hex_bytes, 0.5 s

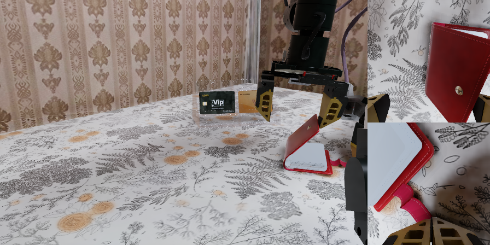R 303 214 474, -49 87 -3, 79 46 41, 1. L 188 146 497, -8 100 0, 97 8 -24, 81. Camera 228, 0 30 95, 100 0 0

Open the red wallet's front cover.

7FA7FC7FF800800800FFF86358690489480C8A47D4
